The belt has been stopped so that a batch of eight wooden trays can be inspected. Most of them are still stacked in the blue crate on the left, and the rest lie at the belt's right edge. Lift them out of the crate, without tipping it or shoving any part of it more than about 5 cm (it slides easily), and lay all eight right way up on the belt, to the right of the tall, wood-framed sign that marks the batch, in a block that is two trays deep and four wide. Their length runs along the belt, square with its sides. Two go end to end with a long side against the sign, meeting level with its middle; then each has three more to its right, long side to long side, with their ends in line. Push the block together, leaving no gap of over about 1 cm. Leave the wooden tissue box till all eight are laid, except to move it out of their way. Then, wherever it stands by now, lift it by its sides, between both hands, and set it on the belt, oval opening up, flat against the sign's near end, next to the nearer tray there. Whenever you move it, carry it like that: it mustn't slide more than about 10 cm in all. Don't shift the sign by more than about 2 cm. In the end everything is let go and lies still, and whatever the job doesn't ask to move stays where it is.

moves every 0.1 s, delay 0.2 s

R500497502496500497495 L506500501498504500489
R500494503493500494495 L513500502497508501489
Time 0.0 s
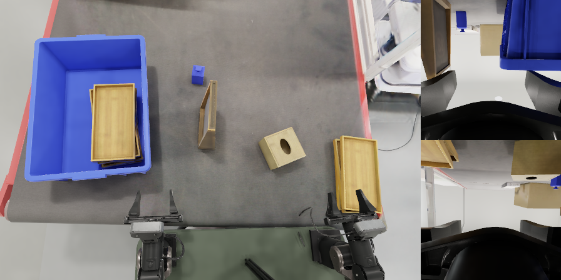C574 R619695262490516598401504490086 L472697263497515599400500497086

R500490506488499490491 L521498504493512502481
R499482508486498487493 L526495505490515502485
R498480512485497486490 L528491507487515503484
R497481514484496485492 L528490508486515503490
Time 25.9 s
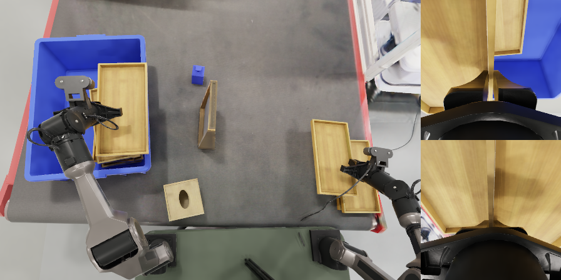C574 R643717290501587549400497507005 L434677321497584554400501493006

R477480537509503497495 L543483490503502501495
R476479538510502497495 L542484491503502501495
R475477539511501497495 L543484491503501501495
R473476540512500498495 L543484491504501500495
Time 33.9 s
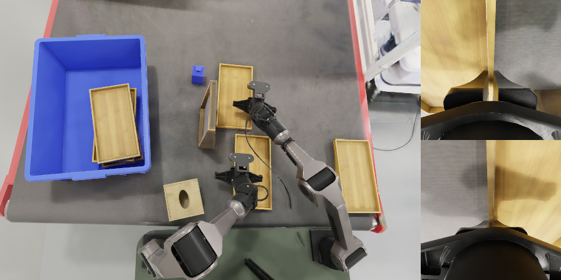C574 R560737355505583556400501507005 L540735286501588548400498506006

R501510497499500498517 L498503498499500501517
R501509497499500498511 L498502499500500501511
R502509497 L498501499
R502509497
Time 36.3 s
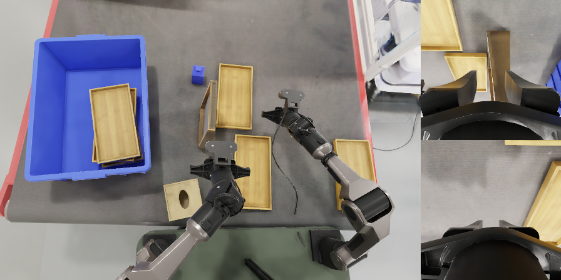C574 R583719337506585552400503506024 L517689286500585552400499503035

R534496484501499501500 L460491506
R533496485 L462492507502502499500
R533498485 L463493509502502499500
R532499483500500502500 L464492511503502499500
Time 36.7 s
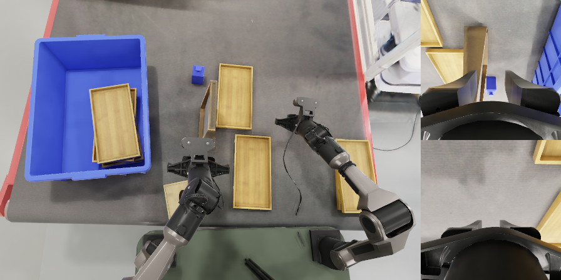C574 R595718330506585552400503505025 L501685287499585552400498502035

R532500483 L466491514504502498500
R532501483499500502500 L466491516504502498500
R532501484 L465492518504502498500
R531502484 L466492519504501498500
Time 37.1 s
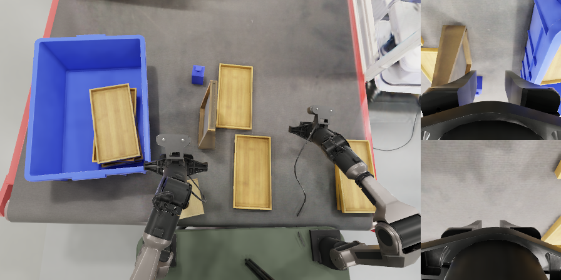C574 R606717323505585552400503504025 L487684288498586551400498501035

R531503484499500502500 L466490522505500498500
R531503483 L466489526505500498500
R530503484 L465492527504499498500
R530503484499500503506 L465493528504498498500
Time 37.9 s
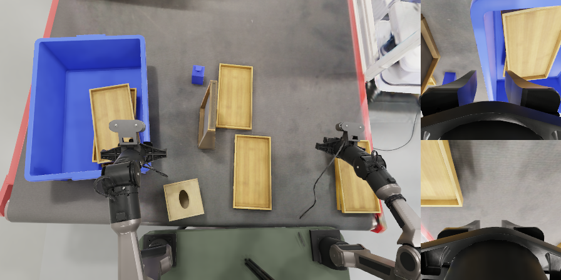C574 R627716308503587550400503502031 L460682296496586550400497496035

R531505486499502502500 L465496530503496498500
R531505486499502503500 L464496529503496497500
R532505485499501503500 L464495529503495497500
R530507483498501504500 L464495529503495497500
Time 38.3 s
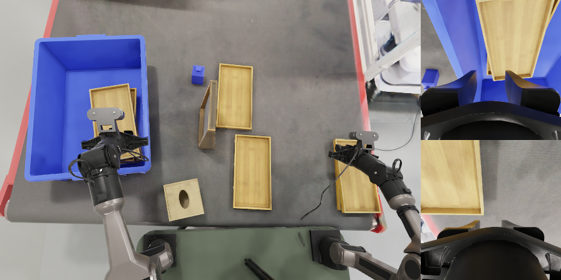C574 R637716302503587550400503501031 L447683303493587548400497491035

R529508483498501504500 L465498528503495498500
R529508482498501504500 L465502528504496498500
R529508482498501505500 L466503527504496498500
R529509482498501505500 L468509525505497498500
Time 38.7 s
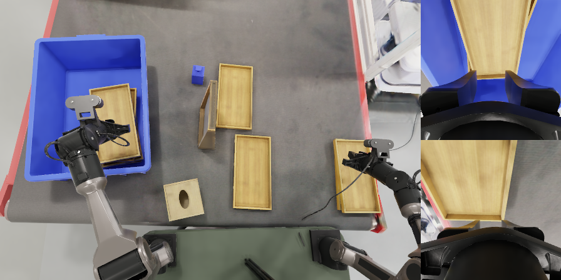C574 R648715295504587550400504501031 L434685310491589545401498484035

R528509482498502506500 L470513524505497498500
R526510483498501506500 L472515523506497499500
R524512484498501507505 L476517523507497500500
R521514487499501508505 L481516521509498500500
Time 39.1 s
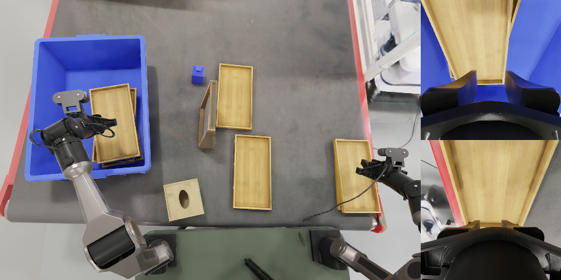C574 R660716288505587549400505500031 L423693314491591541402499481035

R517515491499501508500 L486514519509499500500
R513515494500502509500 L489511517508499500500
R506513499500502509500 L493503515508499500500
R503513501500502509500 L495500513508499500500
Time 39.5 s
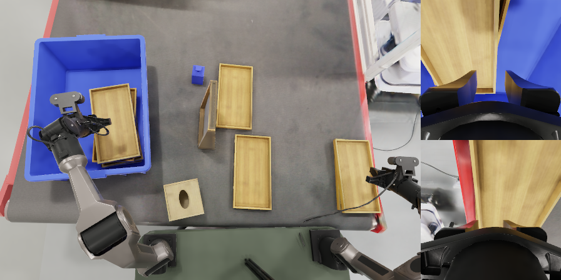C574 R668717282506588548400507500035 L417703317491591540402499479035

R502513502500502509500 L496498512508499500500
R502514502501502509500 L496498512508498500500
R501513502501502510500 L496497512508498500500
R500513503501502510500 L497496512508498500500
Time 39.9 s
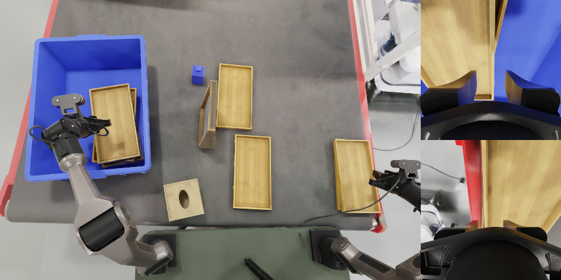C574 R671719279506588547400507499035 L415708318491591540402499480035

R499513503501502510500 L497496512508499500500
R499512503501502510500 L496496512508499500500
R498511503501502510500 L496495511508499500500
R497510504501502509500 L497491511508498501500
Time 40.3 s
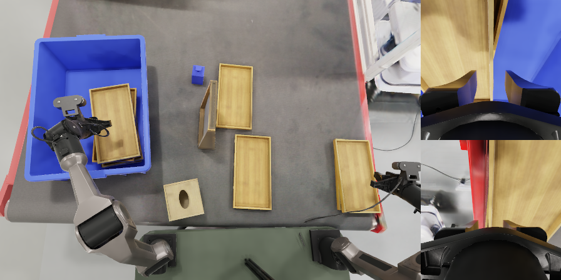C574 R674721278506588547400507499035 L415711318491591540402499480035

R495509506501502509500 L498489511508498501500
R495508506502502509500 L498487511508498500500
R494508506502502510500 L499486511508498500500
R493508506501502510500 L499486511508498500500
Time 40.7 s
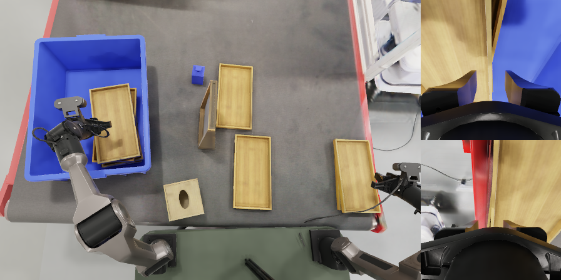C574 R674721278506588547400507499035 L414713318491591541402499480035

R493509506501503510500 L499486511508498500500
R494506505501502508500 L499488509506499501500
R496502504501502506500 L499489505504499501500
R497500502501501503500 L499491503503500501500
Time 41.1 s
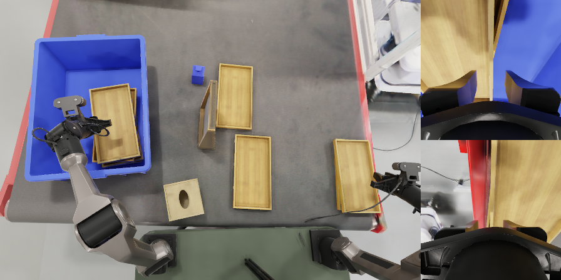C574 R674723278503588547400503500035 L414712320491590543402501478035

L499493502
L499495502
L499497501
L499498500
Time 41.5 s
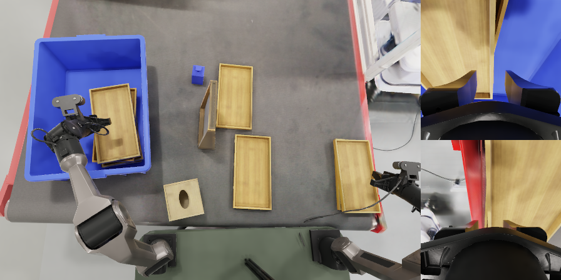C574 R673723279501587549400500502035 L414710321491588546402501478035

hold
hold
hold
hold
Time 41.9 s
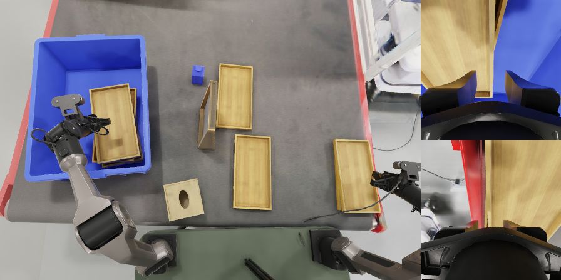C574 R673723279501587549400500502035 L414710321490588546402501478035

R499509499
R499516499
R501523500
R503526500
R504522500
R502517500
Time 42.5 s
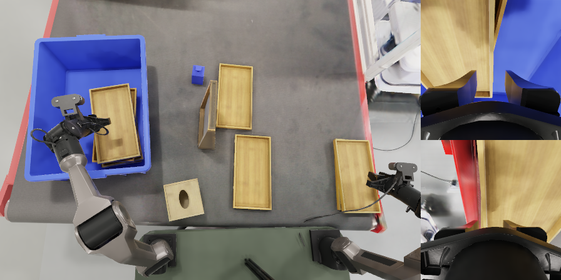C574 R672728279499587549400498501035 L414710321490588546402501478035

R502510500
R501505499
R500505498499499500464
R500505497499499500464
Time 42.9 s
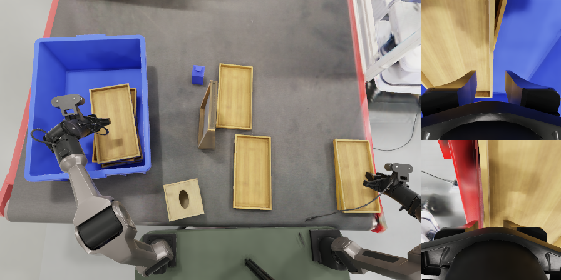C574 R673732280501587550400499502035 L414710321490588546402501478035

R500505497498499500480
R498506497498499500495
R498505498498499500495
R498505498498499500495
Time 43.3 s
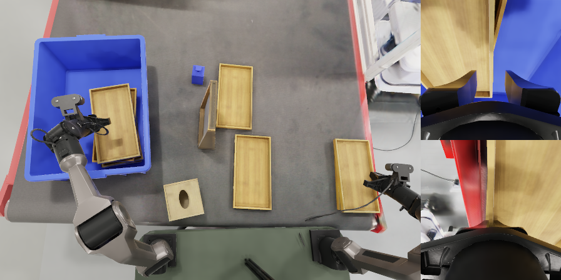C574 R674732280501587550400500502005 L414710321490588546402501478035

R498491498
R499476497
R495457501
R492441508
R484446521
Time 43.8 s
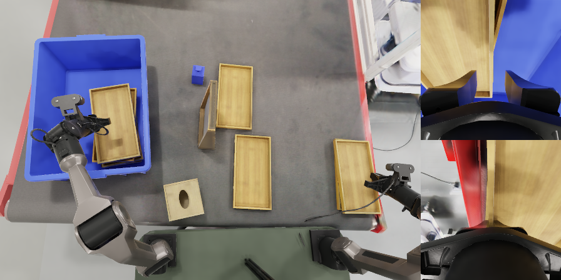C574 R673730278500588547400499502005 L414710321490588546402501478035

R476460529503502500495
R474473531504502499495
R475478533504503499495
R476478536505503498495
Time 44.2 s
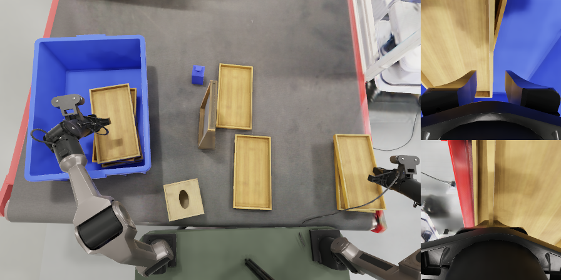C574 R667720283498590544400497500005 L414710321490588546402501478035

R480478537506504497495
R480479539507504496495
R479481540507504497495
R480481540507504497495
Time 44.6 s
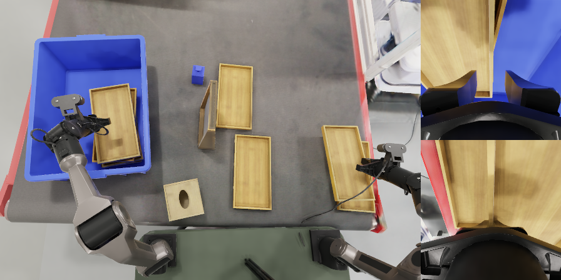C574 R656718291496590542400496499005 L414710321490588546402501478035

R480480541507504497495
R479478543508504496495
R480477543509504496495
R478476544509504497495
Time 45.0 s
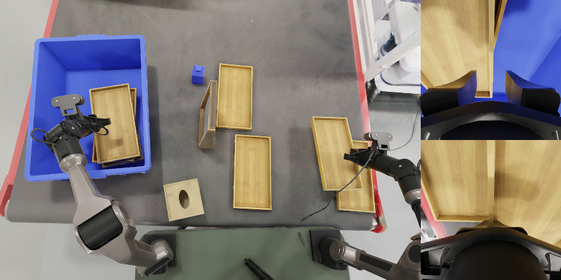C574 R647719300497592540400496500005 L414710321490588546402501478035

R477475546510503497495
R477474545511503497495
R476473545511503498495
R474472546511502498495
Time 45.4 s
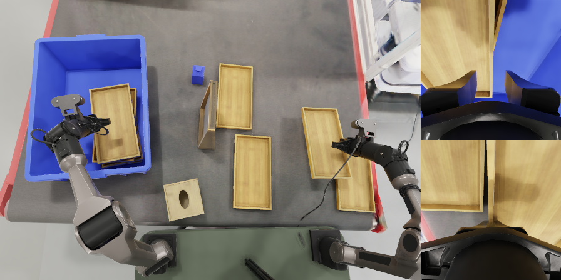C574 R638719310499592538400498502005 L414710321490588546402501478035

R475471545511502498495
R473470545511501499495
R472469545511501499495
R472467544512501499495
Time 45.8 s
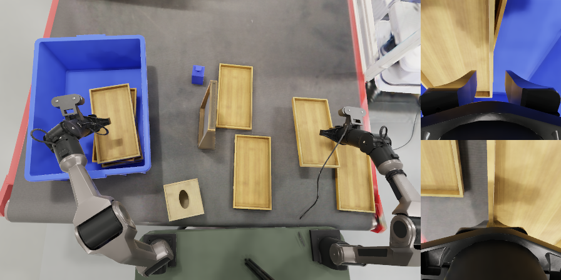C574 R630720320501593537400500504005 L414710321490588546402501478035

R471466544512501499495
R470464545512501499495
R471463544512500500495
R470461544513500500495
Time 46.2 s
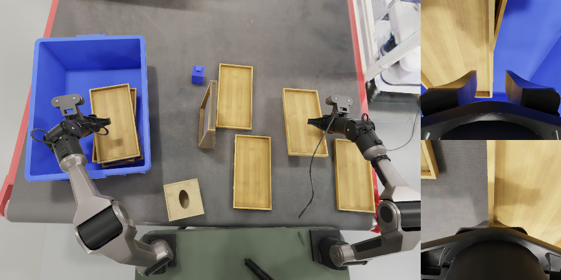C574 R621721330503593536400501505005 L414710321490588546402501478035

R469460544513500500495
R470458543513500500495
R472463541514500500495
R475466538514500500495
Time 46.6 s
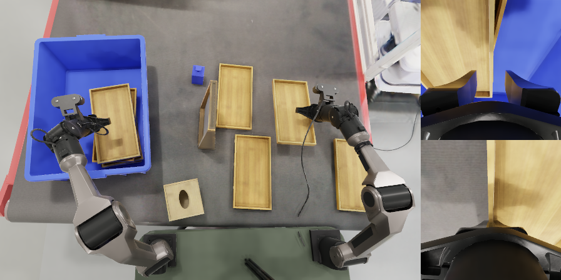C574 R612722340504594535400502506005 L414710321490588546402501478035

R479467534514500501495
R482464531514500501495
R488458526514500501495
R491456523515499501495
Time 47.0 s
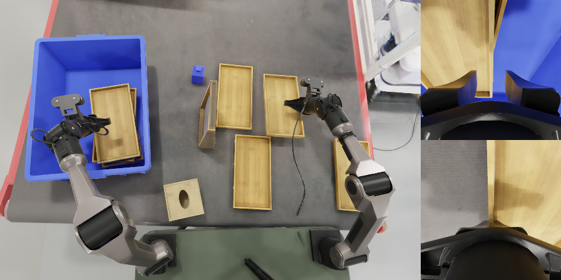C574 R604727348504594534400503506005 L414710321490588546402501478035

R493456521515499501495
R493457521515499501495
R492457522516499501495
R492458522516499501495
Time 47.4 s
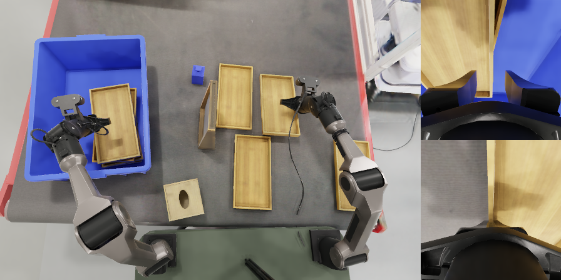C574 R603730350505594533400503507005 L414710321490588546402501478035

R493459522515498501495
R493460521515498501495
R494460520514498500495
R495459518514498500495
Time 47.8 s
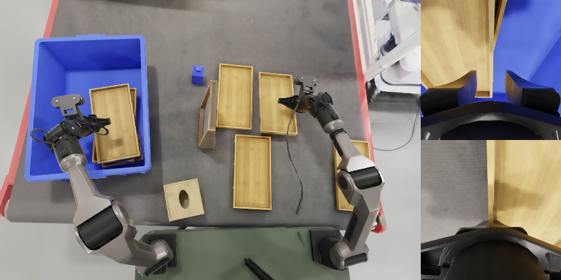C574 R601731351505594535400502507005 L414710321490588546402501478035

R496458516513498500495
R497457515513498500495
R497457515513498500495
R497457515513498500495
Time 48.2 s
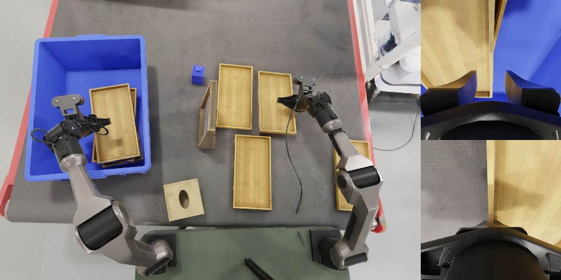C574 R601732352504593536400502508005 L414710321490588546402501478035

R497459514512498500495
R496463512510499501495
R497471510508500502495
R498484506505500502495
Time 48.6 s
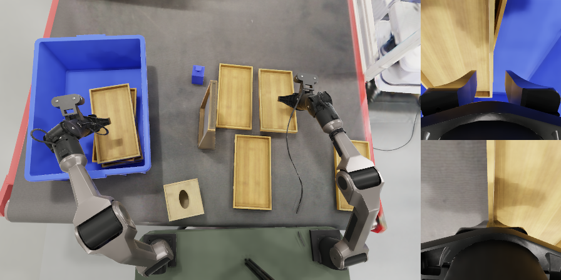C574 R601728354505591540400503506005 L414710321490588546402501478035

R499495502
hold
R500502499
R501503499
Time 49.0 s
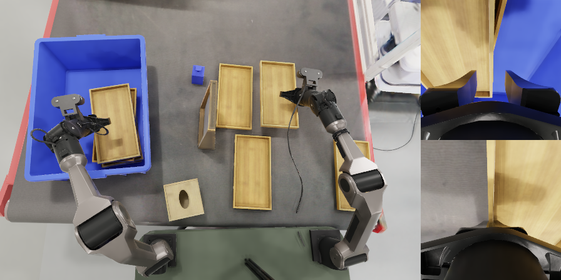C574 R600722357504589546400502506005 L414710321490588546402501478035

R500502499
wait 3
R496507501
R493513502502500500495
R491523502
R489532502502499499495
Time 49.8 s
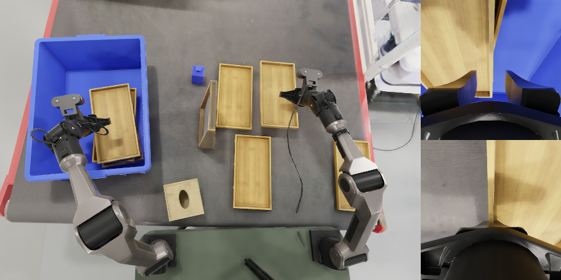C574 R600722356504589546400501506005 L414710321490588546402501478035

R493536502
R497537501
R500530501
R501522501
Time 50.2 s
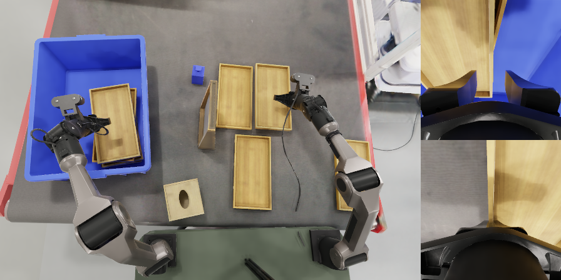C574 R596730357504587548400501506005 L414710321490588546402501478035

R501514501
R501510501
R499508500
R497508500
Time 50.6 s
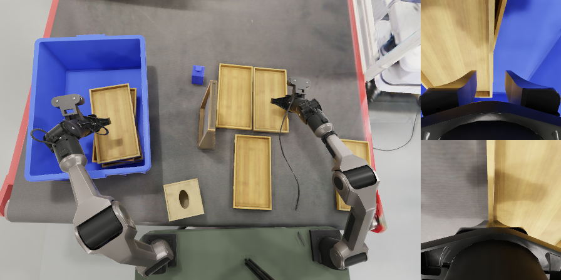C574 R596736357504587549400501506005 L414710321490588546402501478035

R497508500
R496508500
R497509500
R498510501
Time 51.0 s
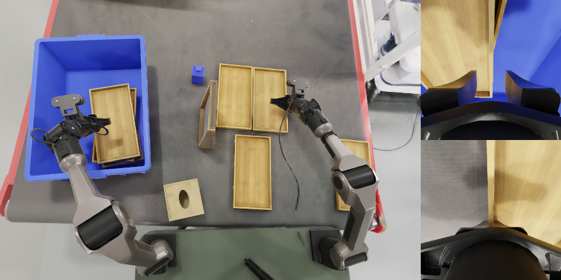C574 R596736357504587549400501506005 L414710321490588546402501478035

R499509501
R500509500
R500509500499499499517
R500509500499499499517
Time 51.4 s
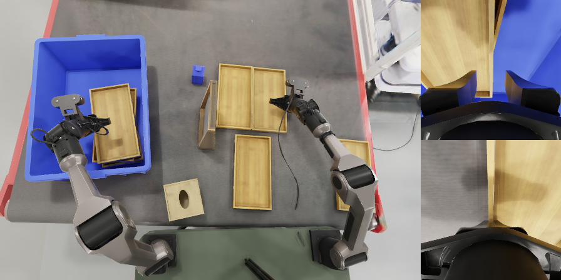C574 R595737357504587549400501506005 L414710321490588546402501478035

R500509499499500498511
R501510498
R501510497498500498500
R502508498
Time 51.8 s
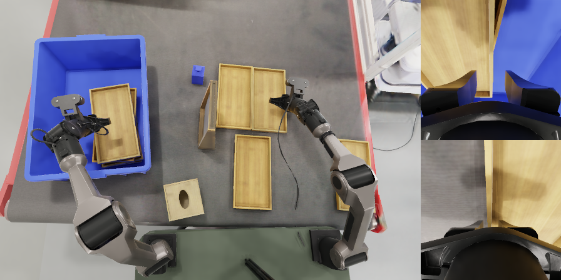C574 R595737358503586550400500506021 L414710321490588546402501478035

R502494497
R502480498
R500464490
R497449483
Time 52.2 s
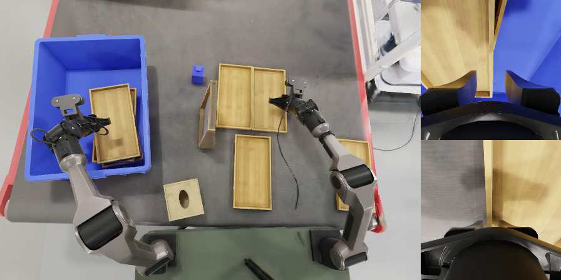C574 R595737357504587550400501506021 L414710321490588546402501478035

R493456472
R491471462
R491489461499500500500
R492496461499500500505
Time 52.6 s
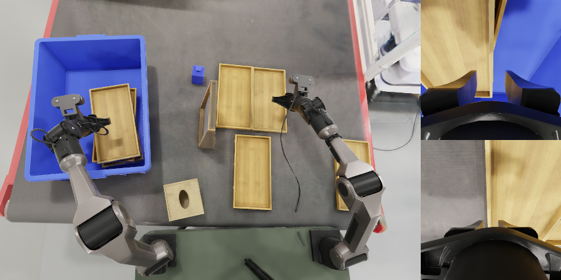C574 R594725352505587549400502506021 L414710321490588546402501478035

R491496461500500500505
R492496464
R492497463
R492499461
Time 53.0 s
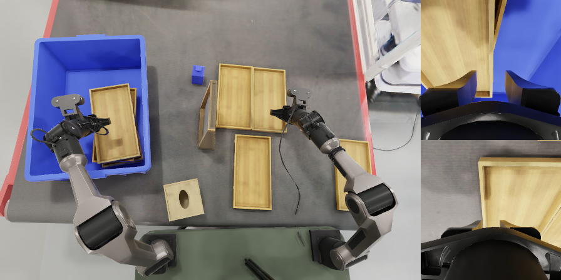C574 R590723338505588547400502506025 L414710321490588546402501478035

R493500463
R493501462500501500505
R493503460499501500505
R494504462
